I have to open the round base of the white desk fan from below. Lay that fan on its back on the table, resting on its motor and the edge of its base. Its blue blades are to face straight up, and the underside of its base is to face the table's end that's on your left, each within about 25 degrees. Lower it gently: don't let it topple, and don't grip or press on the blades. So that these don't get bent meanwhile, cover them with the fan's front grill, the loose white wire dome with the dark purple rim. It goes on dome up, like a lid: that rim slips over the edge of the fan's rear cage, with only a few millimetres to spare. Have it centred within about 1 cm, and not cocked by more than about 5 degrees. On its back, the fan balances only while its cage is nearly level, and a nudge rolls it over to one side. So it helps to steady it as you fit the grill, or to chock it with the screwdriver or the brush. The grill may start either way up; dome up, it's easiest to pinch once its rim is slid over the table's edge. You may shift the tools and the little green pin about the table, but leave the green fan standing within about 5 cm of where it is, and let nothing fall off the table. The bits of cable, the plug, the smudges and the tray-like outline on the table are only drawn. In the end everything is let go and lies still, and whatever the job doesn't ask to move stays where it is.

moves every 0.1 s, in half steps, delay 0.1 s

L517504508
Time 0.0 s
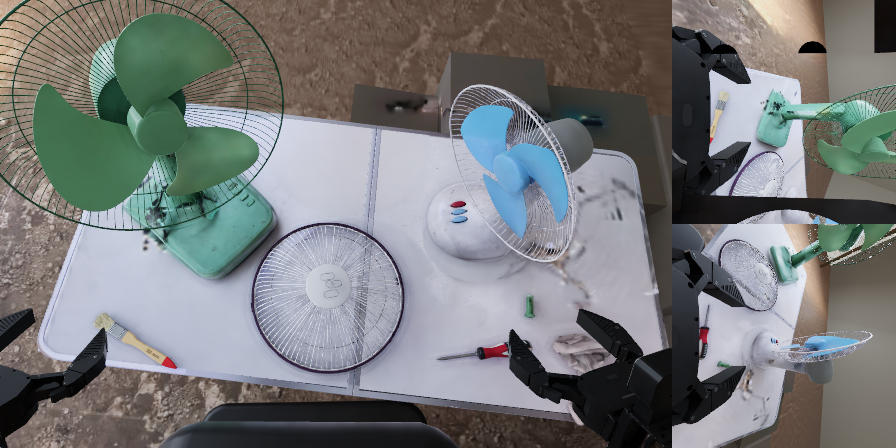C567 R581665284477559577596502527108e577612150 L411668285520560577597500475108e418623154

L533506515
Re530470499 L556506523500504500491e461492509
Re540460497 L566510528500506500491e446492515
R498506496 L574514522498506498493
R500502498 L574512524498504498490
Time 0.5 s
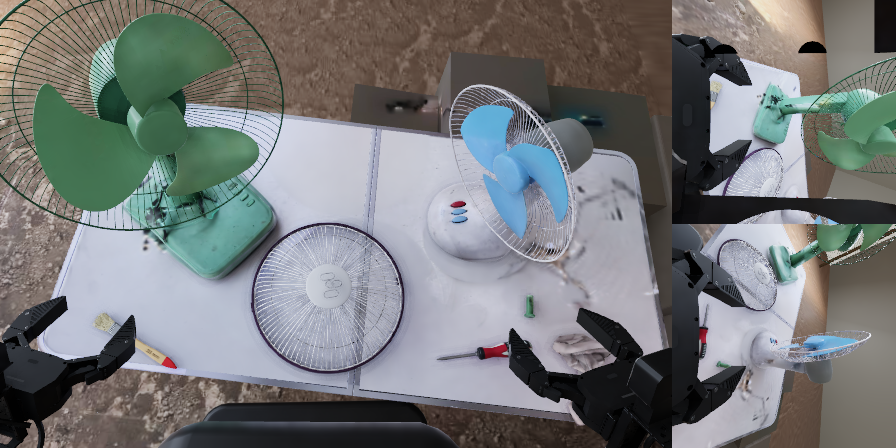C567 R581665284477559577596502527108e582607149 L423672290520561577596501474100e411624157

Re530468501 L574508528500506500493e461526537
Re538458503 L574508530500506498495e458528543
R499506494 L549506516
R500504496 L549504518500504498493
Re524474504 L558510523500502500493
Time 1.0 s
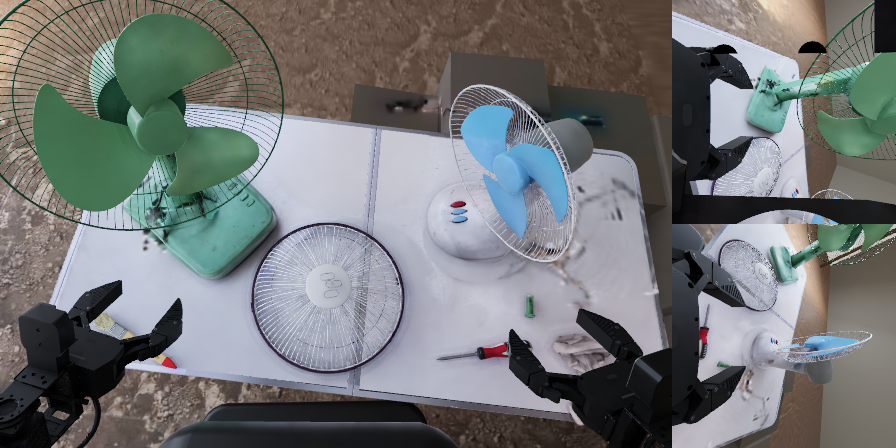C567 R581665284477559577596502527108e586602150 L436674295522562575596500471093e406630164

Re530468507 L572506528500504500495
R498504496 L549502518e487528539
L548498522502504498493e486528541
L556510525500504500493
Re520478506 L572512528500504498495
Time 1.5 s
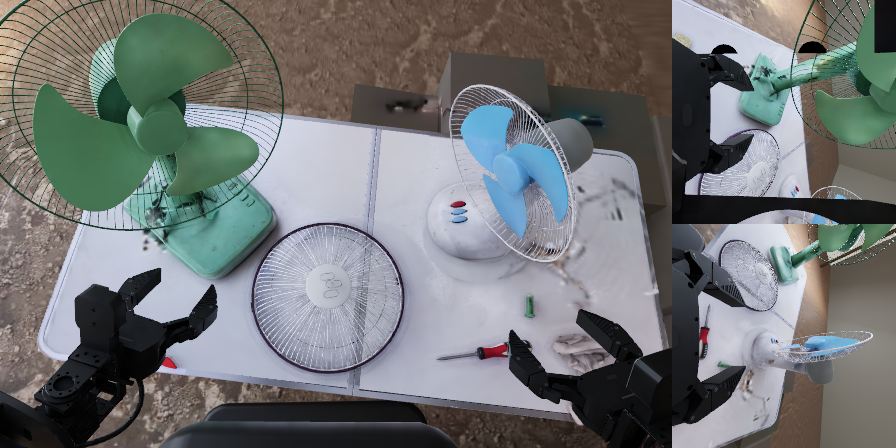C567 R581665283477559577596502527108e590598151 L451677301523563574595501469083e404640176

Re523474508 L547504518
R498504498 L547504518500504498493
L556510525498502500493
L570510530498504500495
Re512486505 L546504520e511524541
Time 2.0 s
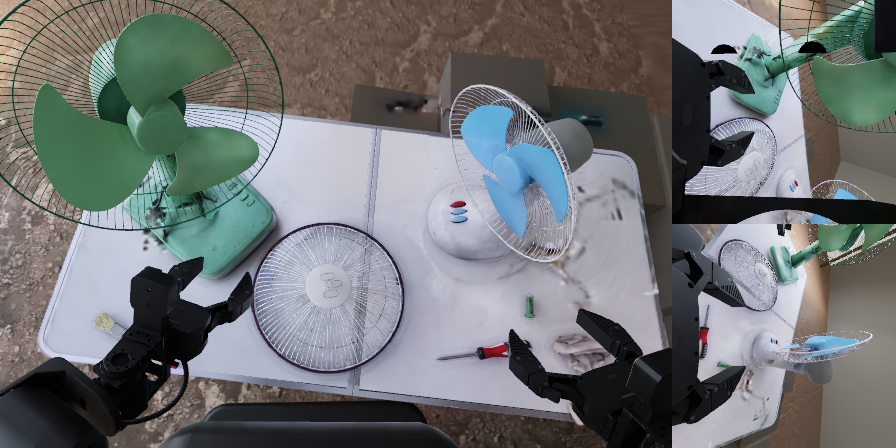C567 R581665284477559577596502527108e593596151 L463680306525564573595501468075e408649187

Re514482505 L544502520502502498493e511520539
L556510525500502500493
L572512526498504500494
L545504518
L545504518500504498493
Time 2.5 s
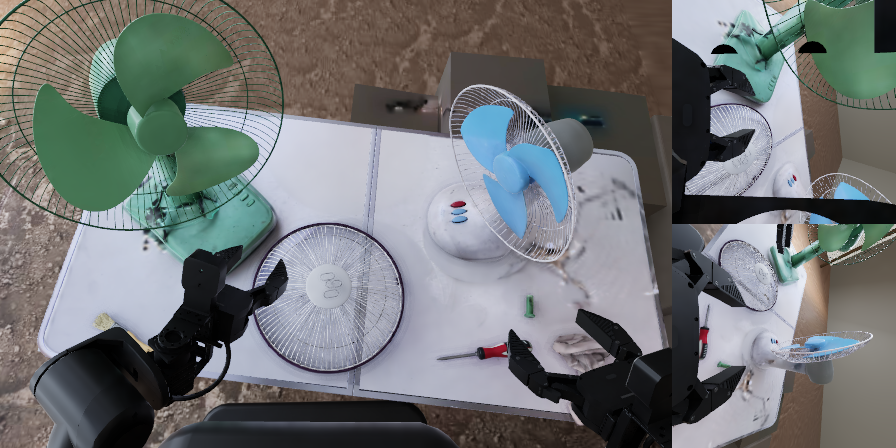C567 R581665284477559577596502527108e595594152 L476682312526564572594501466068e415657199

L554510525500502500494
Re510486505 L568512528500504500495
Re512484505 L545506518
L543506518498502500493
L556510525498502500493e526510550
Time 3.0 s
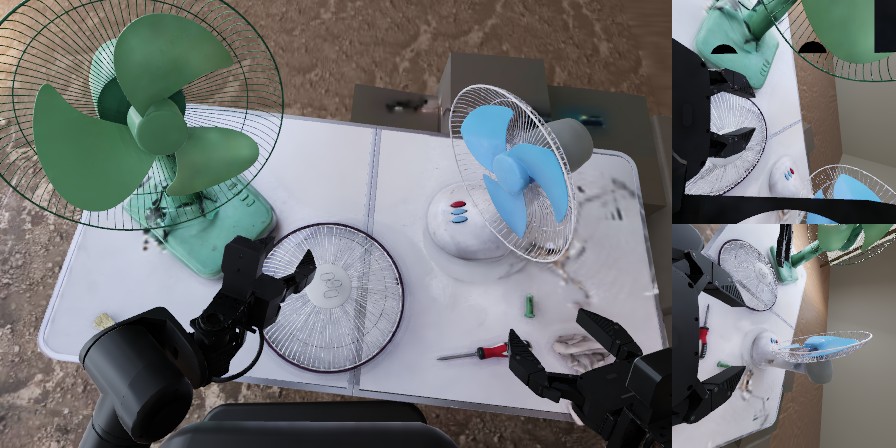C567 R581665284477559577596502527108e596592153 L488685317528565571593500464061e422660208

L572510528500504500495e525508556
L540508520
L545506516500502500493
Re510488505 L556510525500502500493
Re512486505 L570510528498504498495e532502553
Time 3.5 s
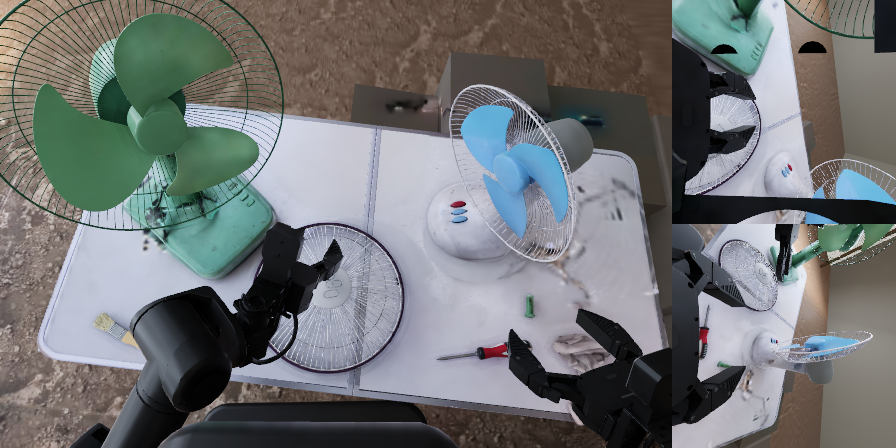C567 R581665284477559577596502527108e596592153 L502688322528565570593501462052e429662218

L541506518e509498541
L534512527498502502500
L543526538494502503500
L547524542492502503500
L534532545490500505500e526486570
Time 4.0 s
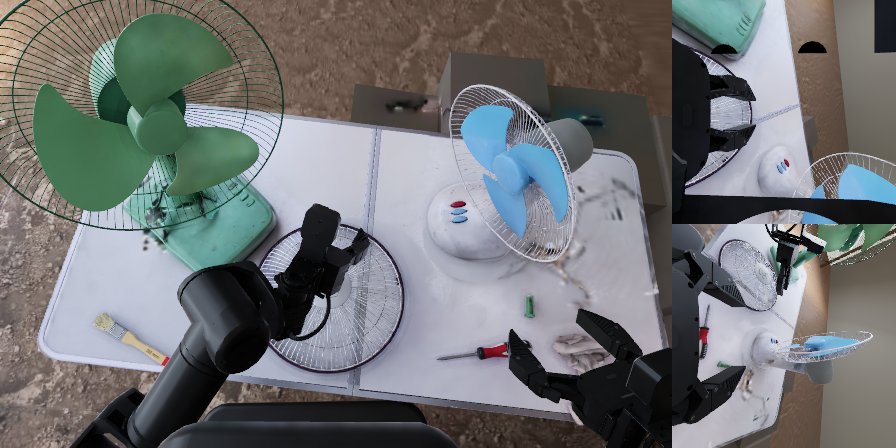C567 R581665284477559577596502527108e598590154 L514692330529568567592500460049e436662229

Re510488505 L526540550487500507500e519480578
Re511486507 L517542554487500509500
L512550529492500505500
L501564506494500501500
L497550494e475494516
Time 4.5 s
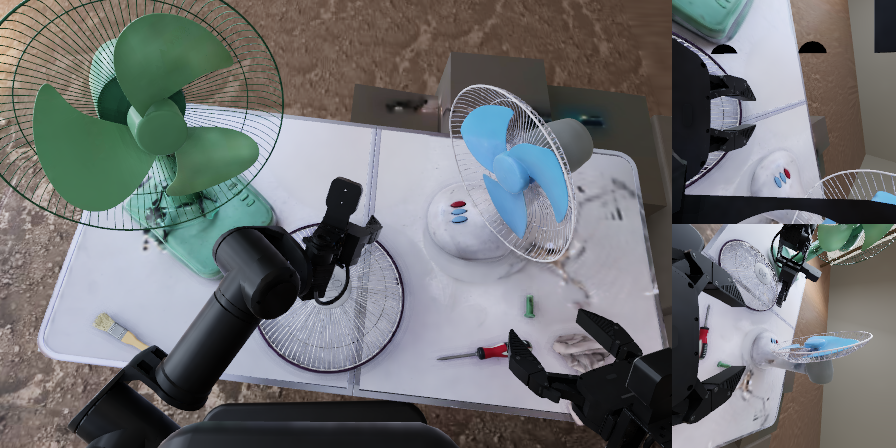C567 R581665284477559577596502527108e599588155 L519703339526575560592500460049e442658243

L490526475e464500503
L479514464
R502498500500498500500 L481512446
R504496502502496498500e513488509 L479510440
R507494509504490496500e519488512 L479502440e459506468
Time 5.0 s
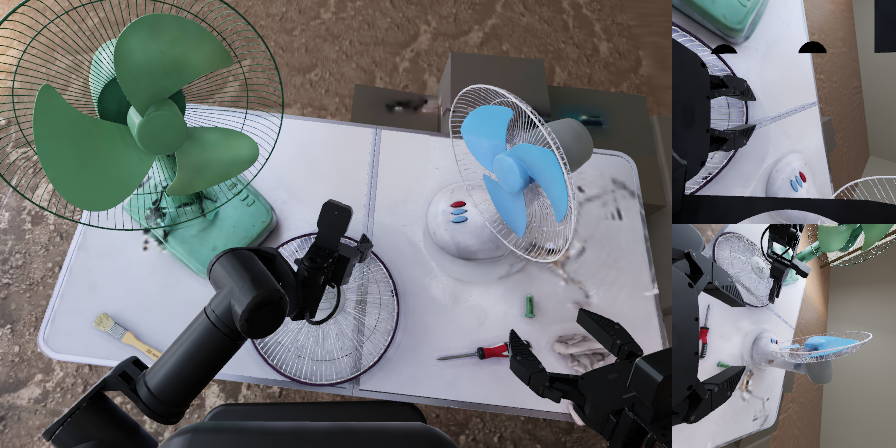C567 R581664284476558578596501528108e600588155 L514709330525576560592500461049e433660238

R509494509504484494500 L479502442e454502470
R515486515509480493500 L480500448
R518482522509476491500 L484496448
R524480526511472489500 L489466463
R524476530513468489500 L492440477
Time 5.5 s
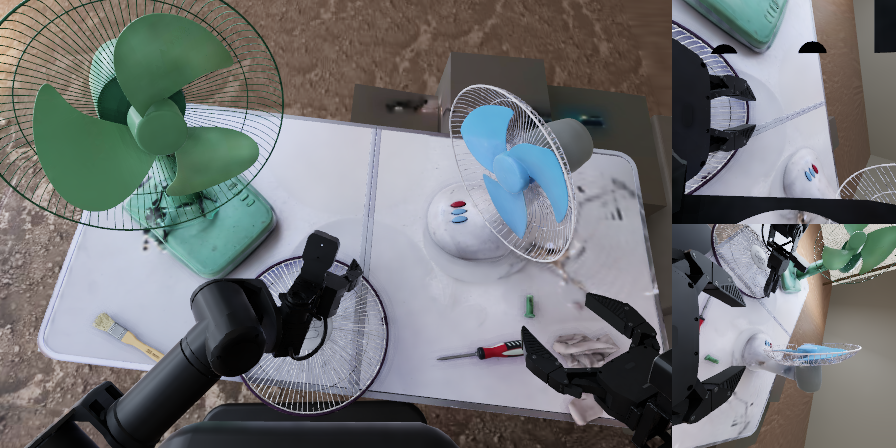C567 R584660288464555575588493548108e605588159 L509707316525577558592500460049e425660230

R519488518509482493500 L498452498
R518486520509484493500 L495458488501494486500
R516482521511474493500 L487450469500490478500e464498457
R516484519509482493500 L486464477501494486500e468496471
R518484520509482493500 L486468473502492480500
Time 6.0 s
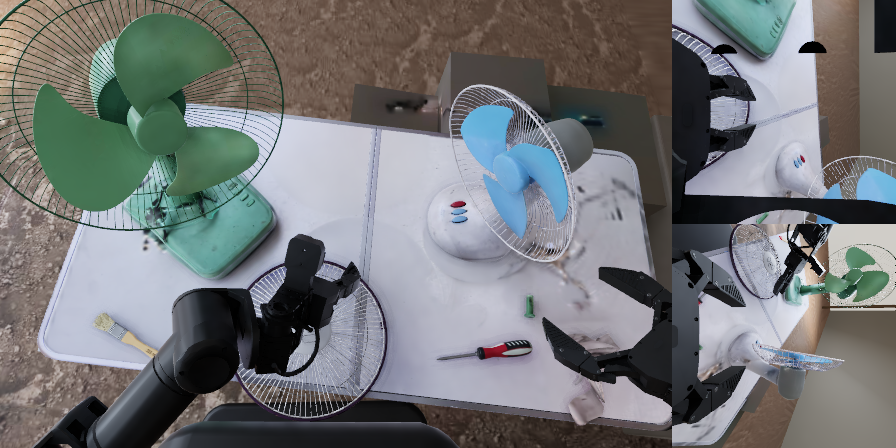C567 R588657293453552572577484562108e611590165 L508696313530574560593492464049e421660224

R518478524511470491500 L484458458501486468500
R518486520509482493500 L485478467500492482500
R509496511 L495496488
hold
hold
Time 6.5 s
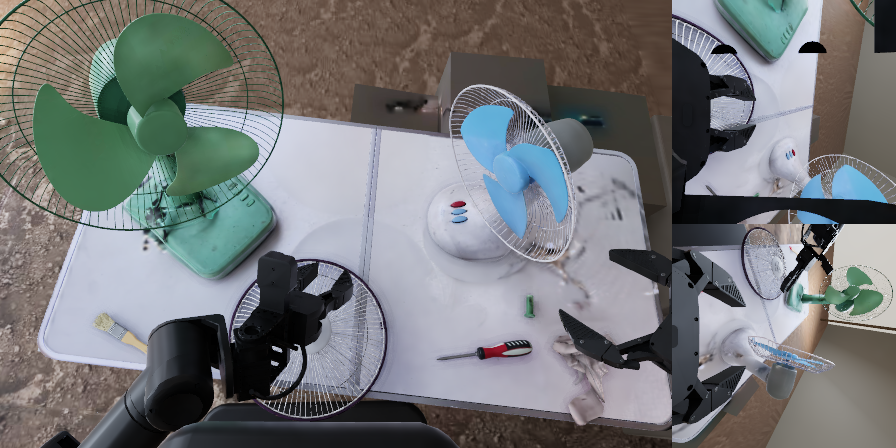C567 R591654296446550568567477570108e615593170 L506690307537569562593479469049e415659214

hold
Re487526491
Re475552484
R500496502e467564481
R500494504e465566485
R500494504e465566491
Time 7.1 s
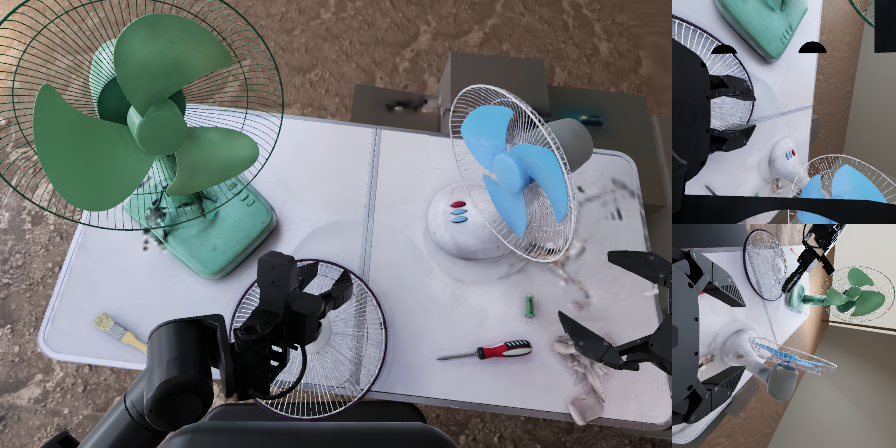C567 R591655296446551567566477571108e609604168 L506690307537569563593479469049e415659214

R500494504e464564495
R500494504e462564499
R500494504e462564503
R499494506e461564507
R498494504e471546508
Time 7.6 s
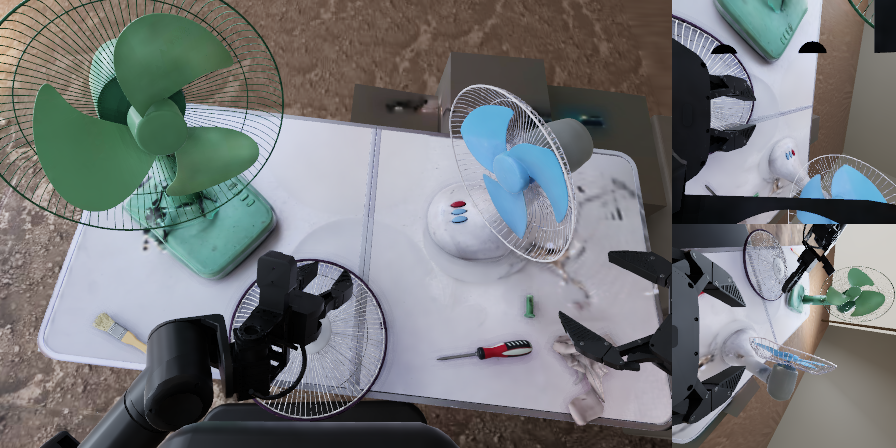C567 R591655296446551567566477571108e602617167 L506690307537569563593479469049e415659214

R498494504
hold
hold
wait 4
R502498504500496498500 L495494490499496494500
R503496508503492494500 L490488481499494488500
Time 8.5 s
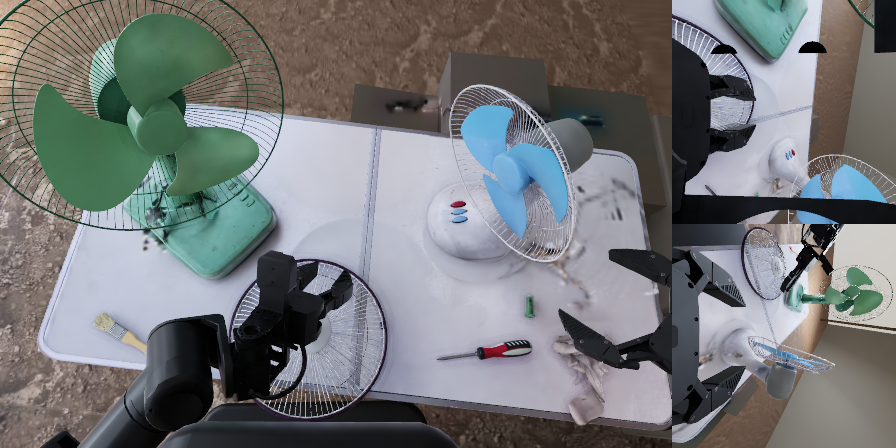C567 R591654296446550567567477571108e599623168 L505690307537568563593478470049e414658213

R508490521507484489500 L482486458500492478500
R512488529509478487500 L473482441501488470500
R508492523507486493500 L482496454498492482500
R508492523507484493500 L482502452497492484500
R510490527509478487500 L477494444500488474500
